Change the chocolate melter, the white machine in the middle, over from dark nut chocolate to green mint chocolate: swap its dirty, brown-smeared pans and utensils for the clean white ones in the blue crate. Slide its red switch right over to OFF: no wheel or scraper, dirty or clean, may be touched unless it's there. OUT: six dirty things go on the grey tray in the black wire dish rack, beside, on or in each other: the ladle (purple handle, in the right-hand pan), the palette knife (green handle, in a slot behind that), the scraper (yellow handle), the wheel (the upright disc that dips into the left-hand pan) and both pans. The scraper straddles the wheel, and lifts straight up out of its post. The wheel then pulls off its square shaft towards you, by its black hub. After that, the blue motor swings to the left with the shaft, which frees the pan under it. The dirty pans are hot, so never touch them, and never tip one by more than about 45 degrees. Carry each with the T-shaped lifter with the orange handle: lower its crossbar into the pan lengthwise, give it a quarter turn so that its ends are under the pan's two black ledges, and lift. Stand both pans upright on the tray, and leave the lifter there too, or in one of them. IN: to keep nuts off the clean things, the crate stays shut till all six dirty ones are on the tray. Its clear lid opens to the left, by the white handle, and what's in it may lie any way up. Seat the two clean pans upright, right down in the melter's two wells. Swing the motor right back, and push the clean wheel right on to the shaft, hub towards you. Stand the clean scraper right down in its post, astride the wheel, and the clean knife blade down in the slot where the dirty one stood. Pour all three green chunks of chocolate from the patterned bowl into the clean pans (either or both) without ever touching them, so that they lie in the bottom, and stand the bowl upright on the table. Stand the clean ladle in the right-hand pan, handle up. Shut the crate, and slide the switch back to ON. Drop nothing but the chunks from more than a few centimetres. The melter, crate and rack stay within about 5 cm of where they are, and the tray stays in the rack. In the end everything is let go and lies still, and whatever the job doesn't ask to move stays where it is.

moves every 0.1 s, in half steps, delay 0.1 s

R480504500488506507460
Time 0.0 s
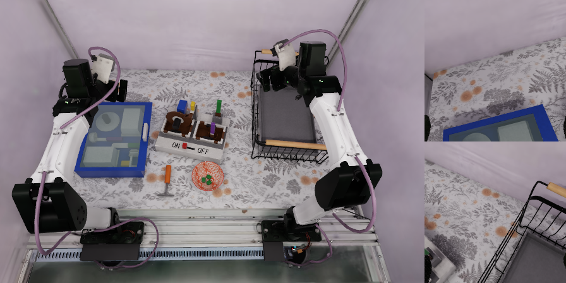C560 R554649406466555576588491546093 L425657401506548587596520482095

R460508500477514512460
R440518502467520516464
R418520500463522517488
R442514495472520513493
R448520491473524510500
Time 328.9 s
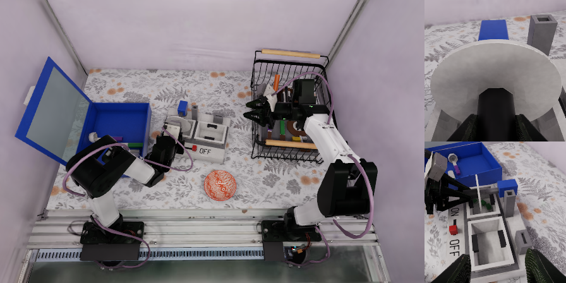C560 R536672381415542532536502593037 L475709386517530594598504480026

hold
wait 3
L505498506
L507500512
L505500511
L505502514499500498490
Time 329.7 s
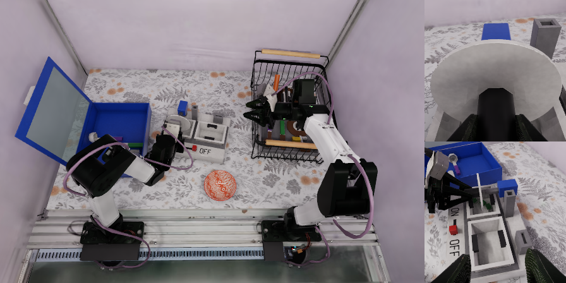C560 R536672381415542532536502593037 L475709388517530594598504481026

L505500514
L507502517499502496490
L509502518
L507502512
L505502506
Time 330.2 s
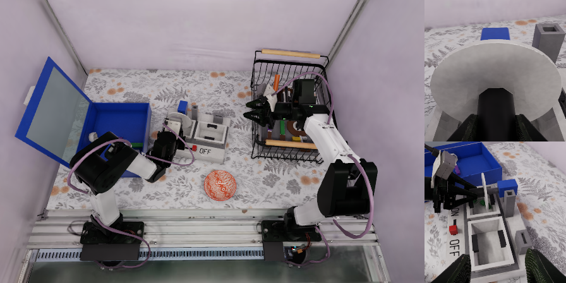C560 R536672381415542532536502593037 L476709390518529594598503481026

L505502504
L505500504
L505502504
L505502504
L505502504
L505500504
L505500504
L505502504
L505500504
L505502504
L505502504
L505500504
L505500504498502497516
L505502504498502497516
L505502504498502497514
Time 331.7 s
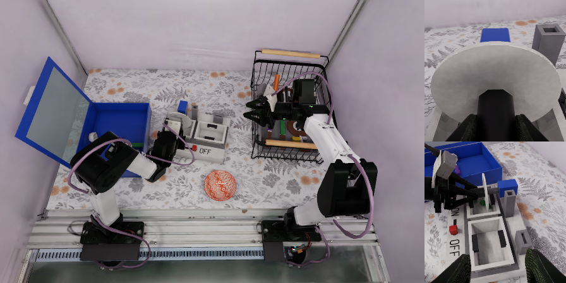C560 R536672381415542532536502593037 L477707392519528594598502480040

L499510496
L497518492494500502500
L496518491494500502500
L494518492494498502500
L494518492495498504500
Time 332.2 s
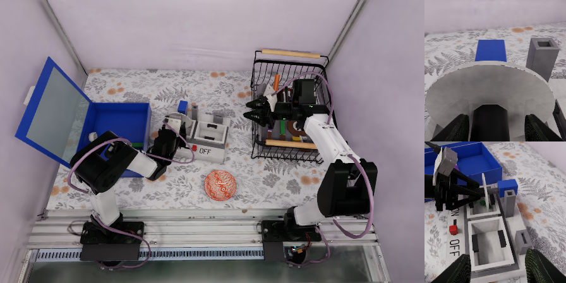C560 R536672381415542532536502593037 L477707392519527594598500480040

L493510463495500504500
L489502434495500504500
L491496440
L498486440490504507500
L501490444484506512500
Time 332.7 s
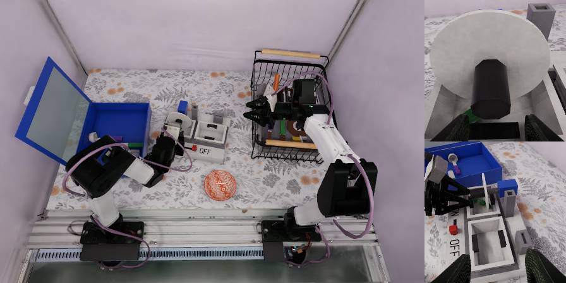C560 R536672381415542532536502593037 L477710384521532592597502477040

L506492441474512522500
L511486440470518527500
L504486455469522532500
L498482470470524537500
L487488479471526541500
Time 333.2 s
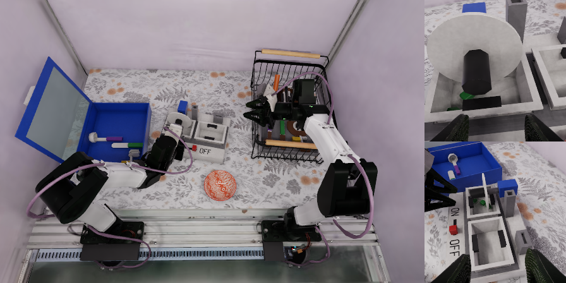C560 R536672381415542532536502593037 L478705376524547585595508468040

L477496479472528546500
L463500483473528547500
L458498484473528547500
L455494486473530545500
L453492487472532543500
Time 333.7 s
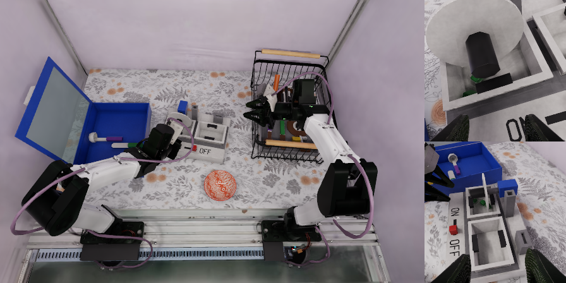C560 R536672381415542532536502593037 L471706375520567572586524454040

L448492486471534541500
L445494486470536540500
L441494484470540537500
L439500481467542536500
L435506479465546533500
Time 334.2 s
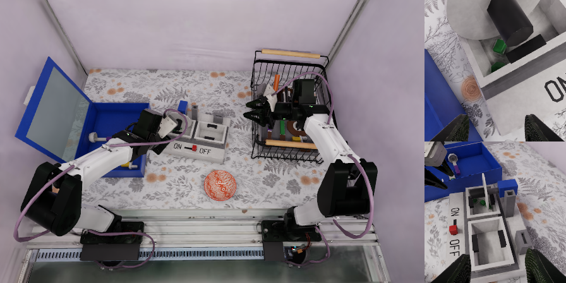C560 R536672381415542532536502593037 L459705375514581557572531438040

L435510476461546531500
L433512473459550525500
L432510468460552520500
L430508465459554512500
L430508462460556507500
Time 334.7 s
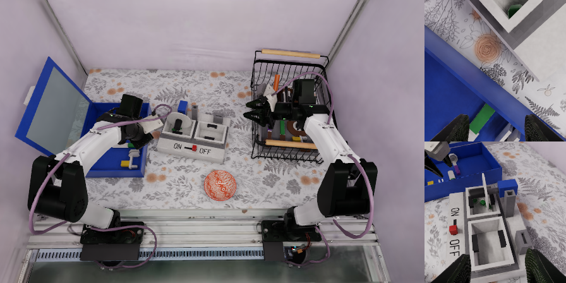C560 R536672381415542532536502593037 L444707375510593536554525420040

L430508459461560501500
L432510455464562494500
L435512449466562488500
L440514445470560482500
L470506453478550484500
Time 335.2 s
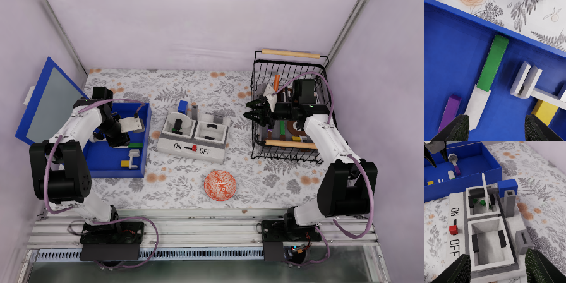C560 R536672381415542532536502593037 L426711371517598513532507406040

L482506451483548480500
L490504453486544478500
L488504457486540478500
L491506454486532481500
L505504456488528484500
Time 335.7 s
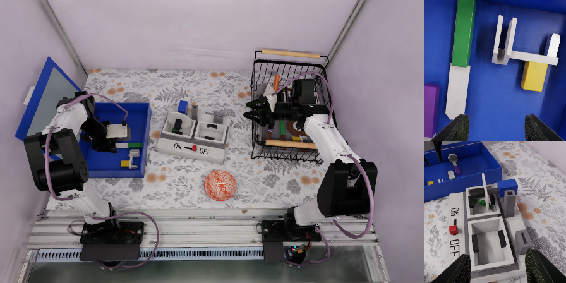C560 R536672381415542532536502593037 L418714365525597501514498401040

L516500458489524485500
L516500458489518485500
L515504457487514485500
L516508454484512485500
L518510450482512486500
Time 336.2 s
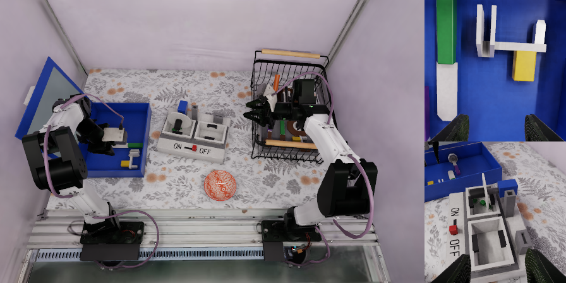C560 R536672381415542532536502593037 L418715364527596499505498400040

L519512449482510486500
L520506453483508487500
L519502459485506486500
L518500464486506488500
L518500464486506488500
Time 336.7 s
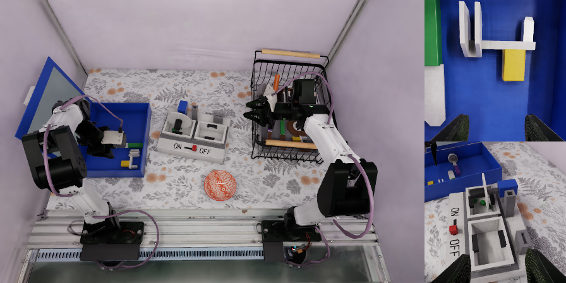C560 R536672381415542532536502593037 L418716361529596496502495400040

L520500466486504488500
L520500466487504489500
L518500470487504489500
L512500476491502492500
L508498487494502495500
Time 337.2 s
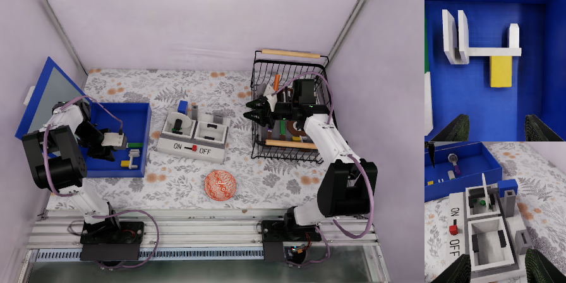C560 R536672381415542532536502593037 L419716358532594491500490400040

L502498493
hold
hold
hold
L498500504
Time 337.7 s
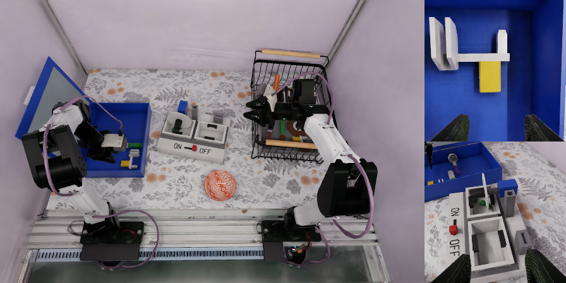C560 R536672381415542532536502593037 L420716356534593489500488401040

L498500504
L498500504
L498500504
L498500504
L498500504
L498498504
L502504506503500500492
L505510506503500500492
L508514507503500500493
L511518505
L514522502
L513518501
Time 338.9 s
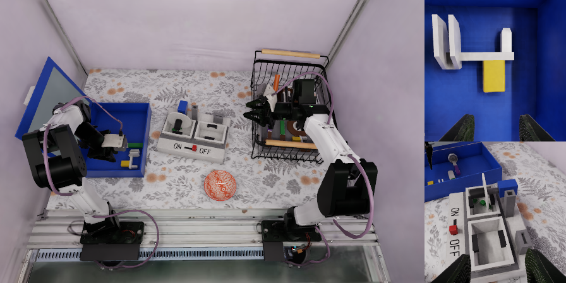C560 R536672381415542532536502593037 L420718357533594490499489401033

L511514502
L508508501
L508506501
L507506500
L507506500
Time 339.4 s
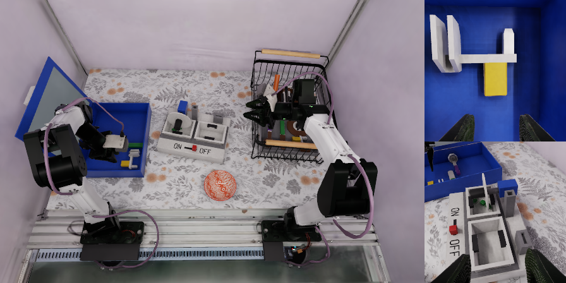C560 R536672381415542532536502593037 L420719357533594490500490401033

L507504500
L504502499
hold
hold
hold
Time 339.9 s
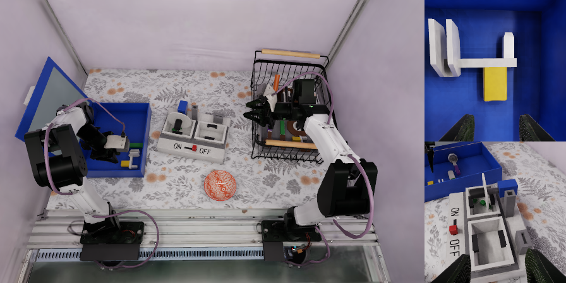C560 R536672381415542532536502593037 L421719357534594490500490401033

hold
L506518501
L511532502
L513536501
L511534502
L508528504
L508524504
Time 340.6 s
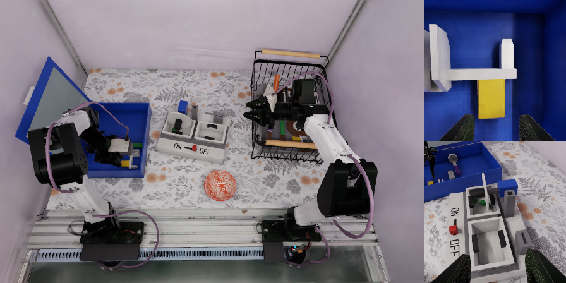C560 R536672381415542532536502593037 L424725356534593489500488401033

L508522504
L505516504
L504514505
L504516505
L505518504
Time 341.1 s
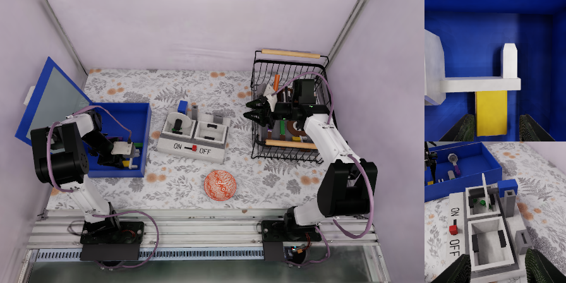C560 R536672381415542532536502593037 L425728356534594490500489401033

L507518502
L504510502
L501504504
L498502504
L500500503
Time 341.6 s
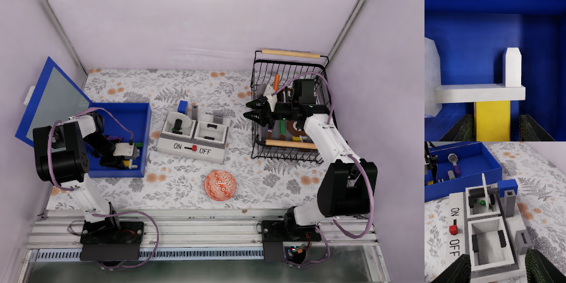C560 R536672381415542532536502593037 L426730356534594490500489401033

hold
hold
L500500500500500500478
L498500501500500500478
L500500500500500500485
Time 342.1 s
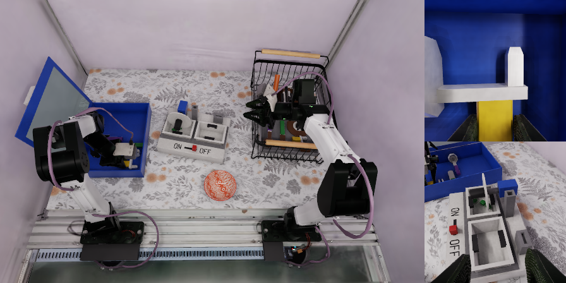C560 R536672381415542532536502593037 L426730356534594490500490401022

L500500500500500500489
L500500500500500500489
L500500500498500501489
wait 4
L501464494497500500490
L502428486493500498490
L495402496491492504490
L487386512493484510490
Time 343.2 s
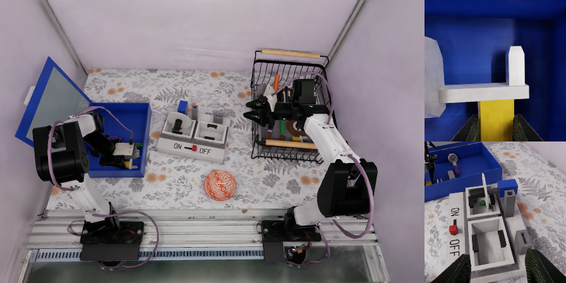C560 R536672381415542532536502593037 L426727355535593486501485401022

L491390532494470512490
L496402535491458512490
L508418534486448508490
L514428532484444505490
L521438532482440499490
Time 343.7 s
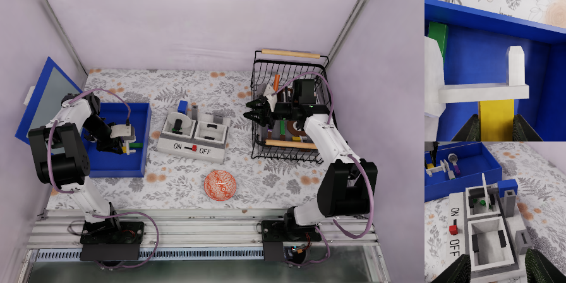C560 R536672381415542532536502593037 L426711364533594491523482404022

L526446533481440494490
L533452535478438491490
L537452537480440490490
L540450538481440487490
L542448536482440486490
